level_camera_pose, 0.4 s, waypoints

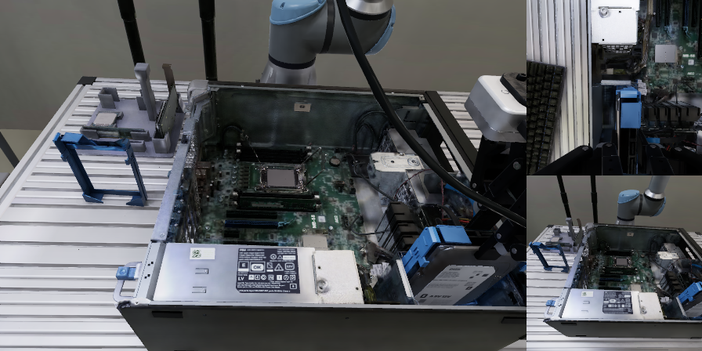R 232 260 175, 0 100 1, 1 -1 100, 24. Camera 482, 4 72 69, 100 -5 0
R558565294500600501501499600024

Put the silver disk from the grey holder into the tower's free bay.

R558570294500600501500499600000
